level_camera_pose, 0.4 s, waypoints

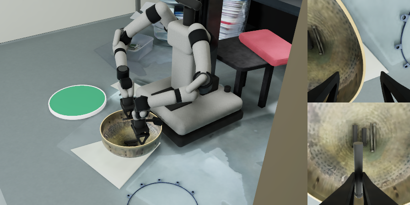R -130 1098 1471, 1 100 0, 32 0 -95, 10. L -65 1114 1308, 1 100 1, 31 1 -95, 55. Camera 1300, 0 56 83, 100 0 0
R468774618501600500532500405010 L484778577501600501531501405055

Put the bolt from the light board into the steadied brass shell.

R468776618501600499531499405000 L484778577500600500533500406056
